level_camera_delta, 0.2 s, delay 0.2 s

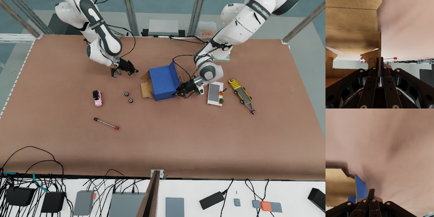R -200 848 594, 61 78 15, -24 0 97, 0. L 89 864 406, -81 56 -20, 26 3 -96, 4. Camera 932, 1 95 32, 100 -1 0

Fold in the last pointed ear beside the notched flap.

R529528497500499498500 L500500500500500500496
